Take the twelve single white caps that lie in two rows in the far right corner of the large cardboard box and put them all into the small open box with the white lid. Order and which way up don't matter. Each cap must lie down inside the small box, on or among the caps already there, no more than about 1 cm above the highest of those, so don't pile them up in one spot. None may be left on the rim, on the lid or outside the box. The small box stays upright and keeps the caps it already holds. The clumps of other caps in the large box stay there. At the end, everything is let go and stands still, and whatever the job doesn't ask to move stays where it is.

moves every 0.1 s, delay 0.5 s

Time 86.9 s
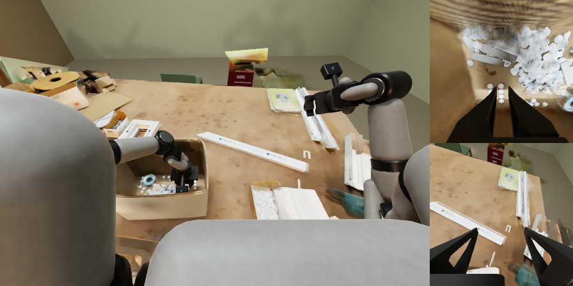C546 R596577377513565575598479501089e598584278 L475654338499600491400499497021e433551292

L501499504
L501499504
L501499503
hold
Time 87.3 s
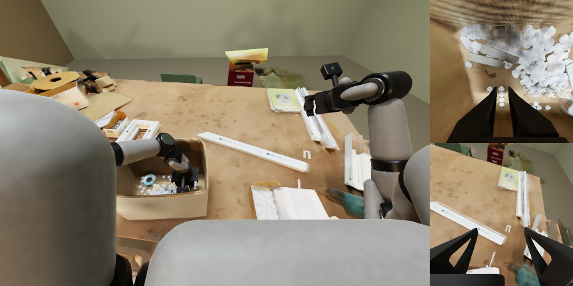C546 R596577377513565575598479501089e598584278 L475656338500600491400499497021e434552292

hold
hold
hold
L500503501
L500506501
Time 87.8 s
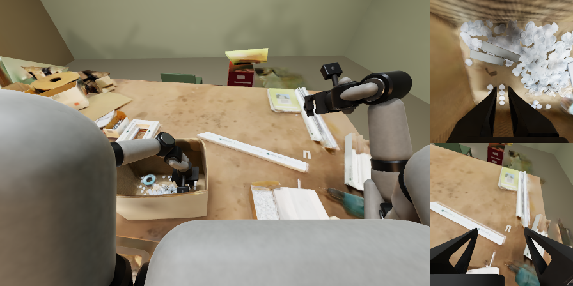C546 R596577377513565575598479501089e598584278 L476656339500600491400500496021e434553292

L501508500
L502506500
L501506500
L501506500
L501506499
L501503499500501500495
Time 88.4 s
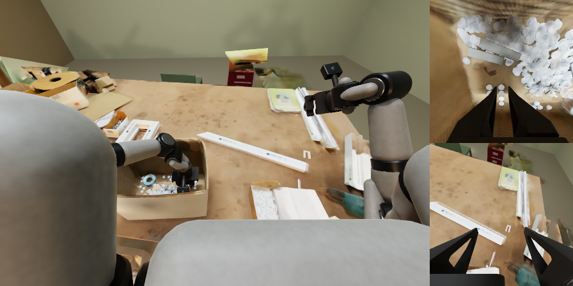C546 R596577377513565575598479501089e598584278 L475658340500600492400499496021e435554293

L500500499501500500495
L501500499500500500490
L501500499500500500491
L501500497499501499493
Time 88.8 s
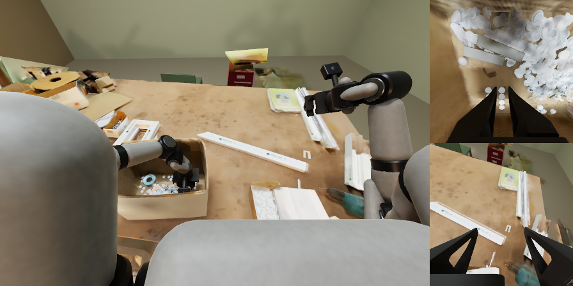C546 R596577377513565575598479501089e598584278 L476660340500600492400499496021e436556293

L502500497499501499494
L502500498500501499495
L502500498500500500495
L502500498500500500505
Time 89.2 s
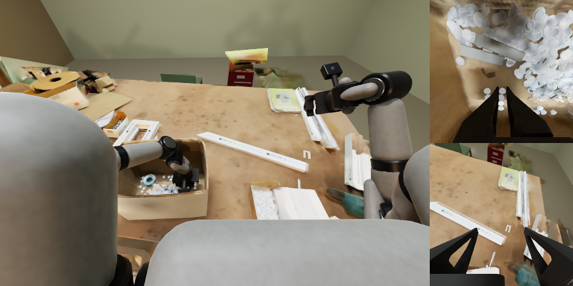C546 R596577377513565575598479501089e598584278 L475661341499600493400499495011e436556293

L501500498
hold
hold
L498481500
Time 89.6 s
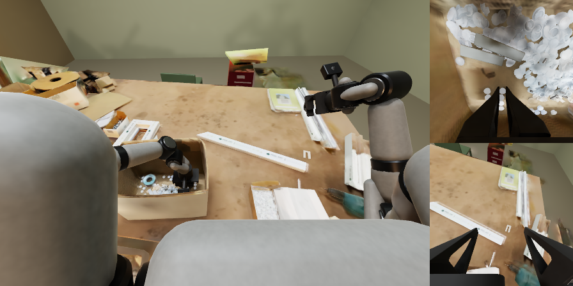C546 R596577377513565575598479501089e598584278 L475661341500600493400499496011e436556293

L496464502
L491449505
L488443507
L491442504
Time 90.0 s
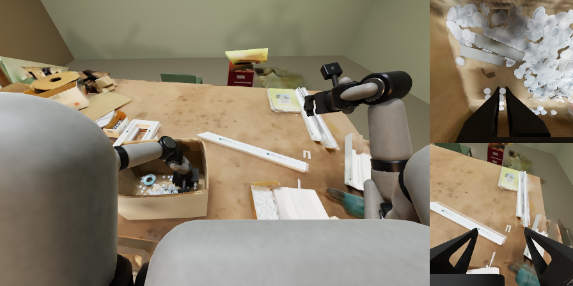C546 R596577377513565575598479501089e598584278 L475661341500600493400499495011e435554293

L493444502
L493443502
L495442503
L501444500
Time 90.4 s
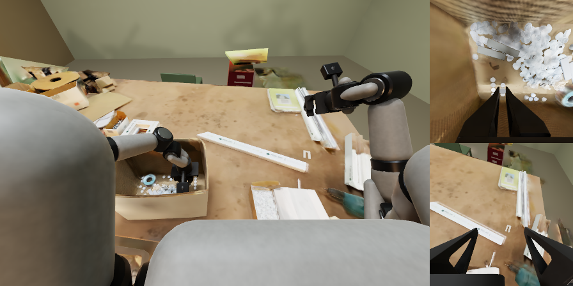C546 R596577377513565575598479501089e598584278 L476644341502600493400501495011e431546291

L507445497
L519451492
L527456491
L531471488
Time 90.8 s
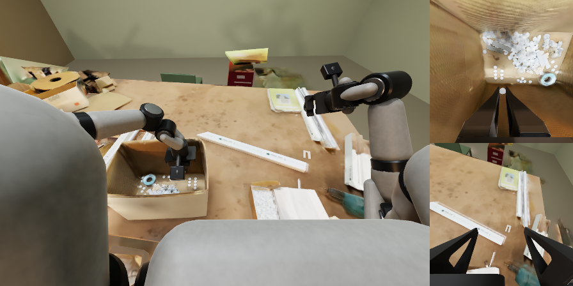C546 R596577377513565575598479501089e598584278 L475622342502600492400501495011e428532288

L531482489
L530488488500502501500
L532492486
L533494487
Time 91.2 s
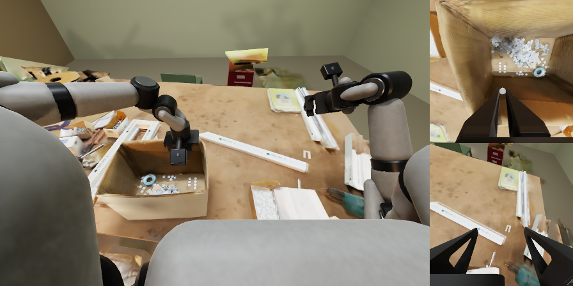C546 R596577377513565575598479501089e598584278 L483603338501600492400501495011e428521286

L533497486
L533498486501501501500e508506510
L533497486e509507511
L533499485
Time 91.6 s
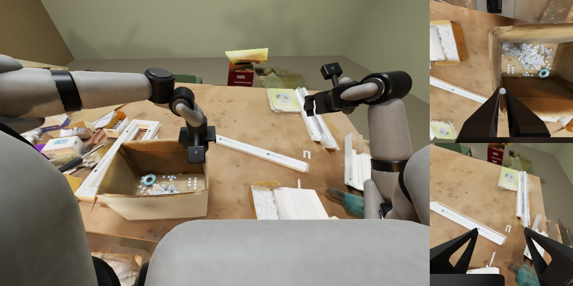C546 R596577377513565575598479501089e598584278 L495598334501600493400500495011e430519288

L532501488
L533503486
L532506484500502501500
L531510486
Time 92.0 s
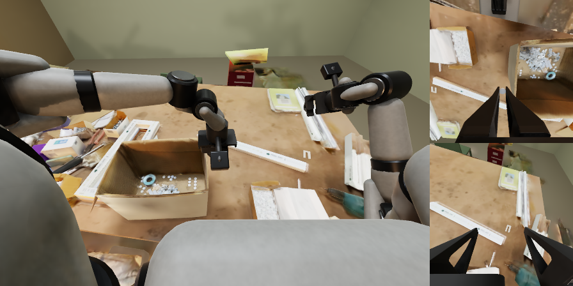C546 R596577377513565575598479501089e598584278 L509598328500600493400500496011e434520292

L530514487
L528516487
L524521489e522510513
L522526491501501501500e522512511
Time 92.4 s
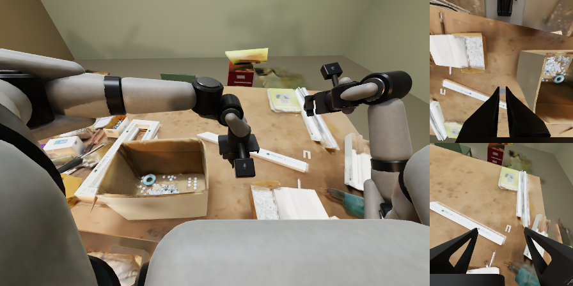C546 R596577377513565575598479501089e598584278 L523599324501600494400501495011e440524298

L521526492
L519527494
L515532494
L513534494
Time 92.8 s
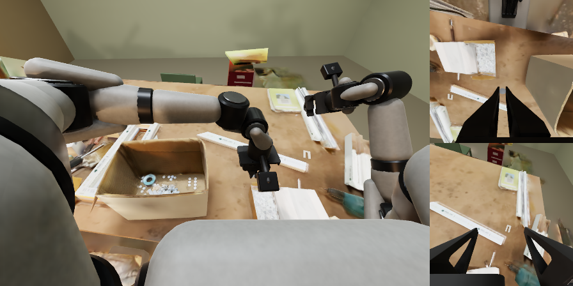C546 R596577377513565575598479501089e598584278 L534605318500600494400500497011e448530303

L512533494
L510533496
L508534496
L508532496
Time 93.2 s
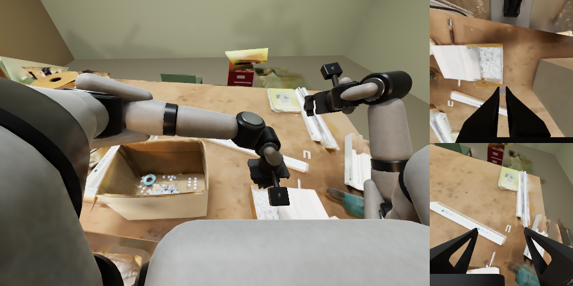C546 R596577377513565575598479501089e598584278 L542617316500600495400500497011e456537307

L508528496
L506523497
L503514499
L502511500
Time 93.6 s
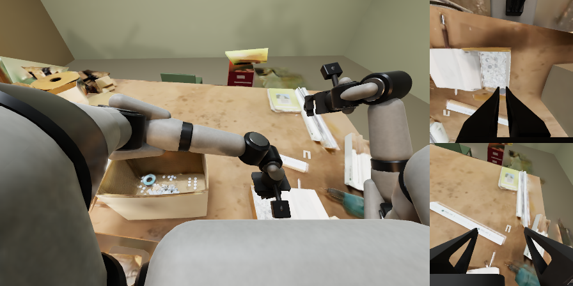C546 R596577377513565575598479501089e598584278 L546631314500600495400500497011e462545308

L501511501
L500512499
L499508499
L500506500
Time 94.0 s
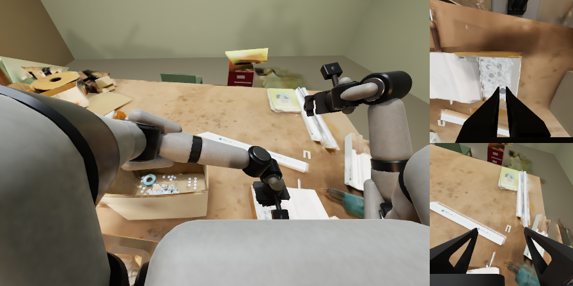C546 R596577377513565575598479501089e598584278 L549640313500600494400500497011e466552307

L499507500
L498509500
L498509499
L499507500
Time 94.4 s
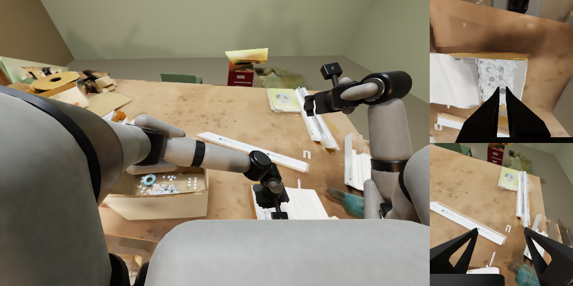C546 R596577377513565575598479501089e598584278 L549644313500600494400500496011e467554307

L499504499500501500514
L498502500500501500511
L498501500500501500507
L498501500
